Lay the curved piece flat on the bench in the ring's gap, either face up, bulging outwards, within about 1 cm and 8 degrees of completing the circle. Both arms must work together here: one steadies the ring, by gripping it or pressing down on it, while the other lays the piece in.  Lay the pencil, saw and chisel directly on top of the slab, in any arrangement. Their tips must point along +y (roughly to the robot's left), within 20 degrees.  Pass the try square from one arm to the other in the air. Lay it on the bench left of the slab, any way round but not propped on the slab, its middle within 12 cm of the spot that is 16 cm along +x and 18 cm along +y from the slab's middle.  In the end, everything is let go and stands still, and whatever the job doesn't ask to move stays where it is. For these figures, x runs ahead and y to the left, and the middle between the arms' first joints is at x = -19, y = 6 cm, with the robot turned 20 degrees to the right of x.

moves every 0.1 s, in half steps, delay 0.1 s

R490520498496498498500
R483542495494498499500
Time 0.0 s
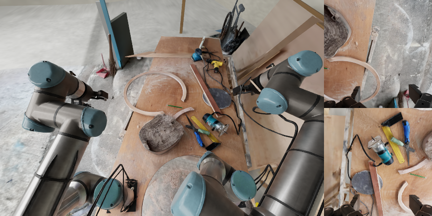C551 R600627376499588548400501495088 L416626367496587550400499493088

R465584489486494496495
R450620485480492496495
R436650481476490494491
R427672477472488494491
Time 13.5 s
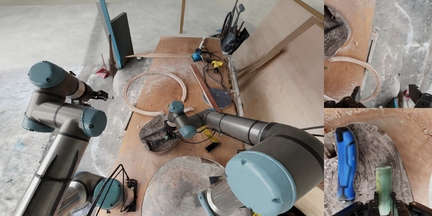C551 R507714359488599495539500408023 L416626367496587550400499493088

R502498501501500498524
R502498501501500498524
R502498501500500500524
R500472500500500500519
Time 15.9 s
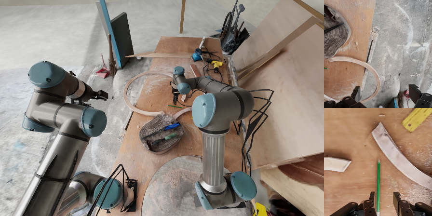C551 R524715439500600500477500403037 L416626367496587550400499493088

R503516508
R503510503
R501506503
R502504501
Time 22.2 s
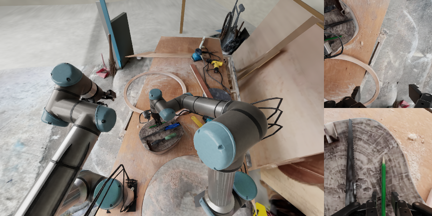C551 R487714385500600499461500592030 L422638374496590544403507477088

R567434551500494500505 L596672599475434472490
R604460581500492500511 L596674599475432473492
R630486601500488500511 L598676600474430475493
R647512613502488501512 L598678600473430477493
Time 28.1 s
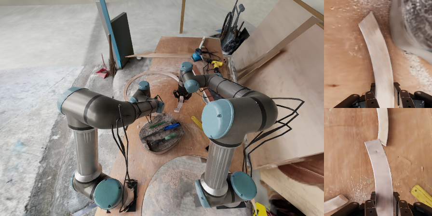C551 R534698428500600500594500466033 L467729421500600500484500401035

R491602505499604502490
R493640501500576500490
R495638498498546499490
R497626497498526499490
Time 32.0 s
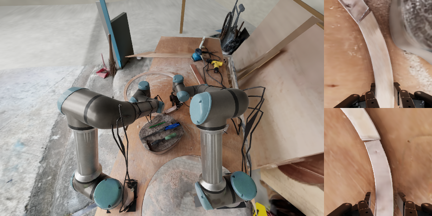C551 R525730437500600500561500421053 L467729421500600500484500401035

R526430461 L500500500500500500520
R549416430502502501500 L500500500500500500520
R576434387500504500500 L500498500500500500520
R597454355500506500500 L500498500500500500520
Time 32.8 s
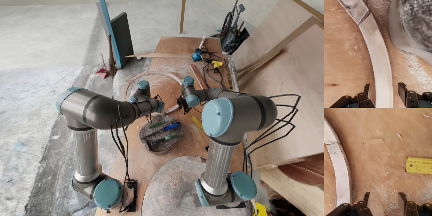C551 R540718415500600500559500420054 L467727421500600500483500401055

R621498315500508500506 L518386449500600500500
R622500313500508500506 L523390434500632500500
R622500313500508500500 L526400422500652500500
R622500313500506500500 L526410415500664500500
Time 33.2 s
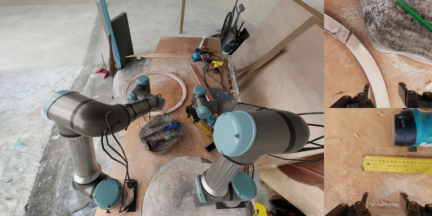C551 R555717393500600500557500418060 L469714416500600500450500414055

R621500315502506501500 L528414412500670500505
R621500315502506501500 L528416412500674500505
R617502320500506500500 L529416410498676499506
R611504324500506500500 L529416410498676499506
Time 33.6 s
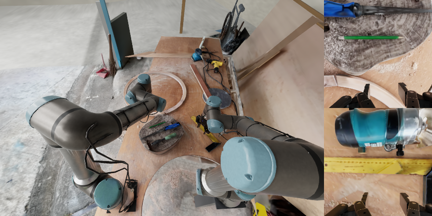C551 R570717371500600500555500416060 L472703406500600500406500467058

R591504352500506500505 L529416410500676500500
R573504379500504500505 L529418410500676500500
R547504418500504500505 L528420412500670500500
R529504449500502500505 L526424415500664500500
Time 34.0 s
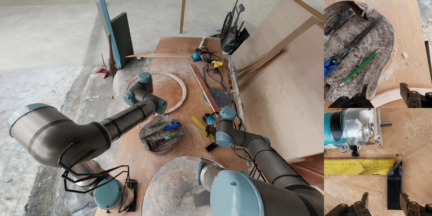C551 R582717352500600500553500415062 L476693395500600500408500539061

R515504472 L523436429500636500500
R506502485 L517448442500612500500
R503502493 L511466461500574500500
R500502496 L507480475500546500500
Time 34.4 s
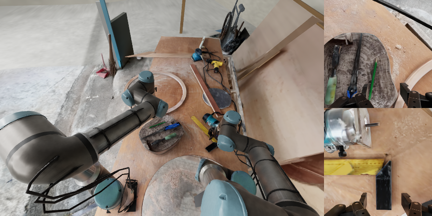C551 R584717348500600500552500415065 L479685387500600500446500584061

L504490486499524502500
L501496492499512502500
L500498496
hold
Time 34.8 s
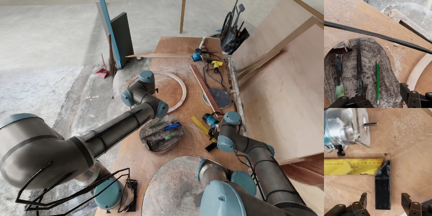C551 R584717347500600500552500415065 L479683384500600500459500591061

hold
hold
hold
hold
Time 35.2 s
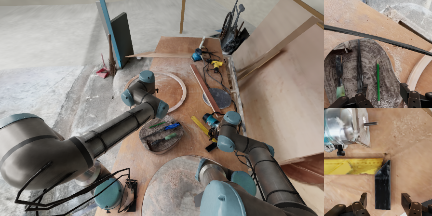C551 R584717347500600500552500415065 L479683384500600500460500592061

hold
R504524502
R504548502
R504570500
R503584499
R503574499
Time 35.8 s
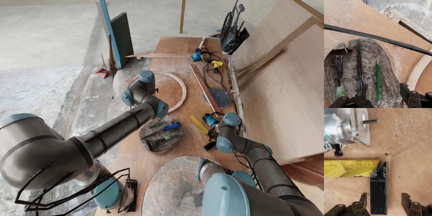C551 R585722348500600500552500415065 L479683384500600500460500591061

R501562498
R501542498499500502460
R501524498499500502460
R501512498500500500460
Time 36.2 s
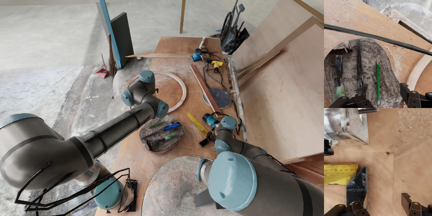C551 R585729348500600501552501415065 L479683384500600500460500591061

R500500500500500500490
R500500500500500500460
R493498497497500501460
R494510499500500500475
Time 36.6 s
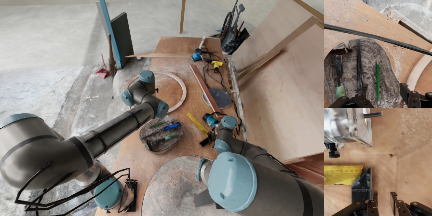C551 R585728350500600502552502415025 L479683384500600500460500591061

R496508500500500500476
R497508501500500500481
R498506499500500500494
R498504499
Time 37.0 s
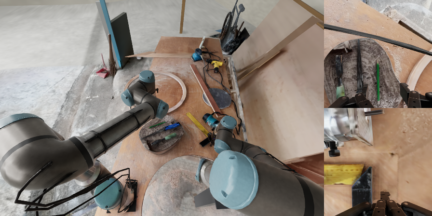C551 R584729350500600502552502415001 L479683384500600500460500591061

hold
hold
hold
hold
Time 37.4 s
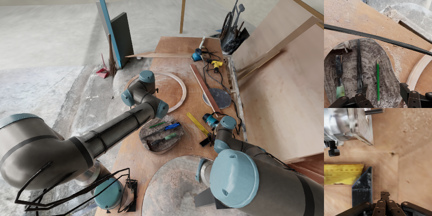C551 R584729350500600502552502415001 L479683384500600500460500591061

R499480502
R497460503
R477442523497500501540
R458428541496500500540
R449436547496500500540
R445448550496500500540
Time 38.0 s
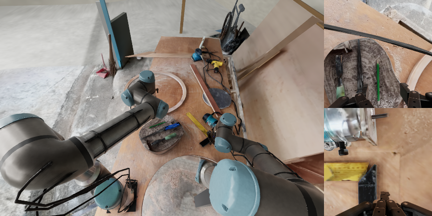C551 R582723352500600502552502415007 L479683384500600500460500591061

R460466537496500498540
R473480525498500499538
R485490513498500499524
R492494508500500500524
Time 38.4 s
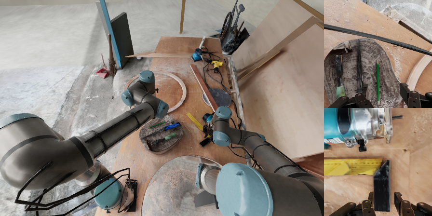C551 R576719357500600500552500415046 L479683384500600500460500591061

R498496504500500500515
hold
hold
hold
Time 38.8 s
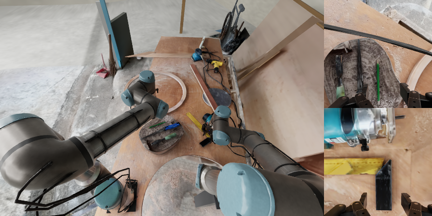C551 R576718357500600500552500415065 L479683384500600500460500591061

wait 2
R503524499
R507546499
R505566498
R503578497
R501570498
R501558498
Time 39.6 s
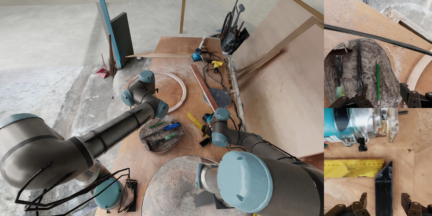C551 R576725357500600500552500415065 L479683384500600500460500591061

R501540498500500500460
R501524498500500500460
R499512497500500500460
R499504497
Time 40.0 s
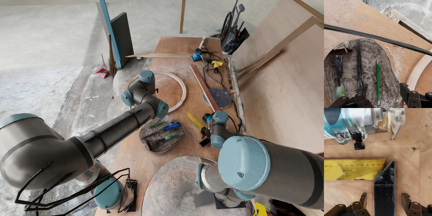C551 R577730357500600500552500415059 L479683384500600500460500591061

R499500497500500500460
R499498497500500500462
R499474497500500500462
R499452497500500500462
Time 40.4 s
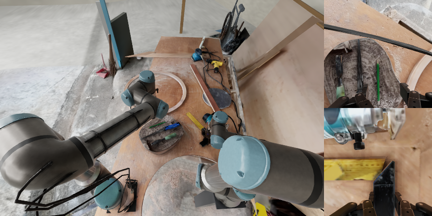C551 R576730357500600500552500415039 L479683384500600500460500591061

R492408503500494500490
R486372507500490500490
R453356523500466500490
R422350538500446500490
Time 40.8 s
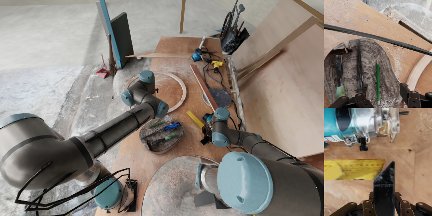C551 R576721358500600500554500416039 L479683384500600500460500591061

R382378555500418500490
R352406568500398500490
R332436579500384500490
R318456586500374500490
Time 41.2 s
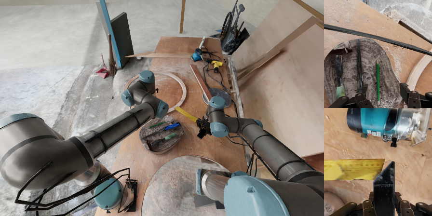C551 R564705364500600500576500436039 L479683384500600500460500591061

R312468590500370500490
R307474590500368500490
R313478588500372500490
R319482584500376500490
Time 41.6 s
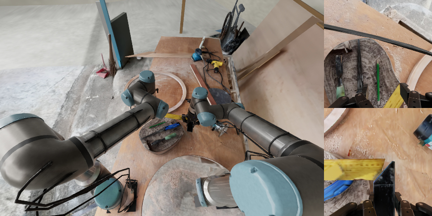C551 R542700375500600500599500484039 L479683384500600500460500591061

R347486570500396500490
R375490556500416500490
R414494536500444500490
R446496522500466500490
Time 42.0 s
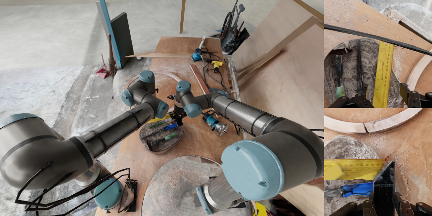C551 R523698384500600500596500529039 L479683384500600500460500591061

R471500511500482500490
R485500504500490500490
R493502501
R496502500
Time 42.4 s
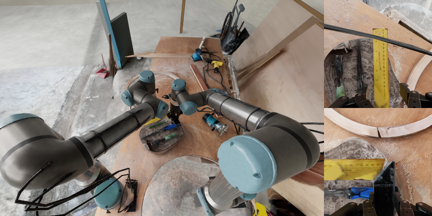C551 R519698386500600500592500539039 L479683384500600500460500591061

hold
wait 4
L501520498
L502538496
L500568496
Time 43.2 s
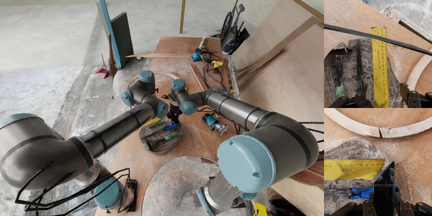C551 R518698386500600500592500540039 L479683384500600500460500591061

L501592494
L500592496
L500588496
L499568497
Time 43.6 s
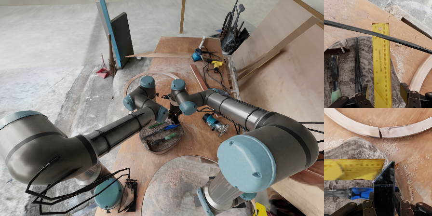C551 R518698386500600500592500540039 L479692384500600500460500591061

L499552497
L499534497500498500460
L501520498500498500460
L501510498500498500460
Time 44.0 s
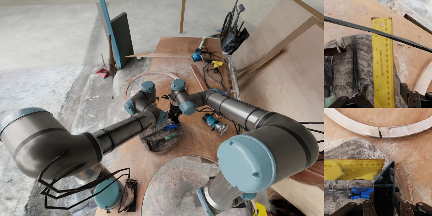C551 R518698386500600500592500540039 L479699383500600500459500591061

L501504498
L500500500500500500460
L501498498500500500461
L500498500500500500461
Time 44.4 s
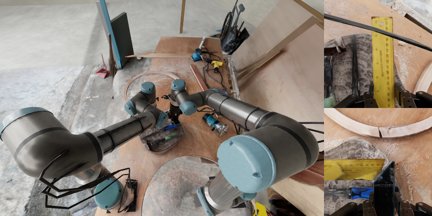C551 R518698386500600500592500540039 L479700383500600500459500591040

L500498500500500500461
hold
hold
R500498500500500500524
R500498500500500500524
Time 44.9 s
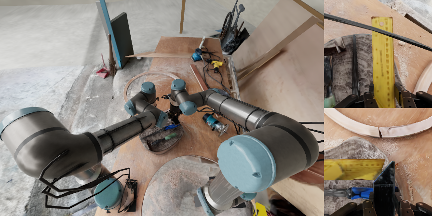C551 R518698386500600500592500540039 L479700383500600500459500591040

R500498500500500500524
R500498500500500500524
R502474501500500500521
R502450501500500500506
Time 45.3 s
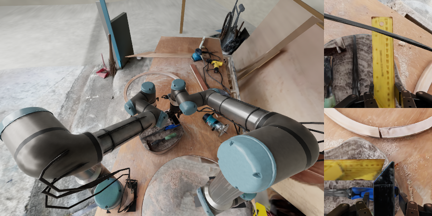C551 R518698386500600500592500540060 L479700383500600500459500591040

R538430517 L478502495500486500490
R578416532 L454506491500472500490
R620428551 L407514479500442500490
R649442564 L364520471500418500490
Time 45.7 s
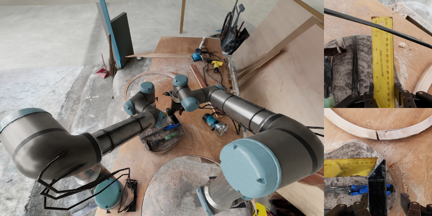C551 R522690388500600500592500540063 L477700383500600500454500589040

R640462560 L331526463500396500490
R624474550 L309530457500382500490
R586486533 L307554456500380500490
R554492522 L312578456500382500490
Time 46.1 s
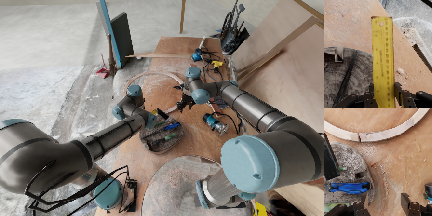C551 R538685395500600500592500540063 L459702379500600500424500565040

R530496511 L348614463500406500490
R515498506 L384644471500428500490
R507500503 L426644480500454500490
L455634487500472500490
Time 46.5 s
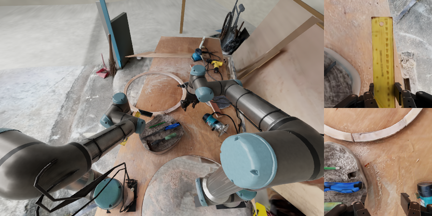C551 R543684397500600500592500540063 L439714375500600500404500528040

L476604490500486500490
L488578493498494499490
L493550495
L497530497
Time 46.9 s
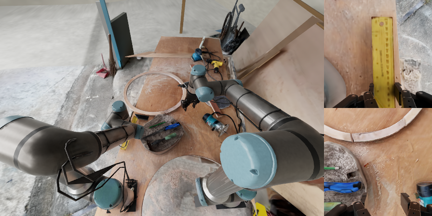C551 R544684397500600500592500540063 L436728374500600500402500520040

L497518497
L499510497
L499506497
L499504497
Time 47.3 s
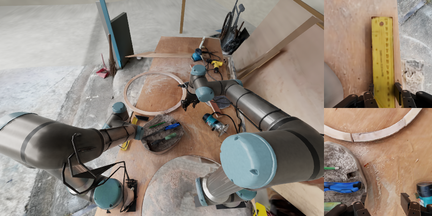C551 R544684397500600500592500540063 L435730374500600500402500520040

hold
hold
hold
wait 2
L500498500502500501517
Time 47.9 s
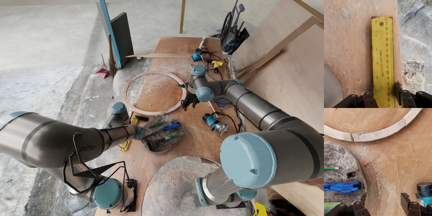C551 R543684397500600500592500540063 L435731374500600499402500520040

L500498500502500501517
L499498502502498501517
L501496503500498500517
L499472502500500500514
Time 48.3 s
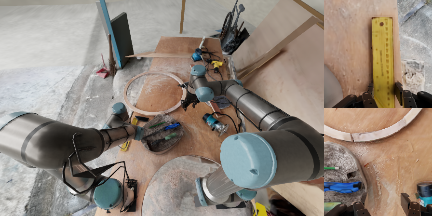C551 R543684397500600500592500540063 L435731374500600500402500520050

L500448500
L500406500
L500372500
L500370500
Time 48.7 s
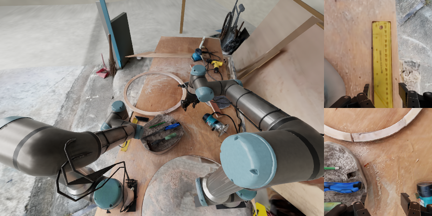C551 R543684397500600500592500540063 L435725374500600500402500519057

L500378500
L500412500
L500444500
L500470500
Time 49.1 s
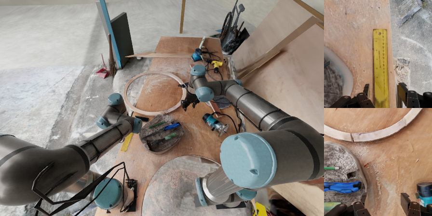C551 R543684397500600500592500540063 L435711374500600500402500519057

L500486500
L500494500
hold
hold
